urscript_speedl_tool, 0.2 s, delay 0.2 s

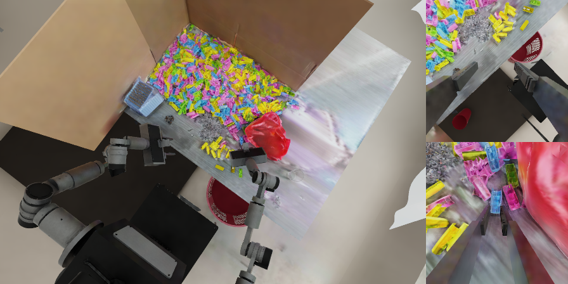R 148 1216 180, -8 83 55, 99 0 14, 16. L -184 1052 146, 40 91 7, 17 0 -98, 60. Camera 1232, 0 99 16, 100 0 0

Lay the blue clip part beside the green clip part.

speedl(in_tool([0.013, -0.013, -0.046, 0.00, 0.00, 0.00]), a=5) # right
rq_move(242) # right
speedl(in_tool([0.000, 0.000, 0.000, 0.00, 0.00, 0.00]), a=5) # left
rq_move(88) # left
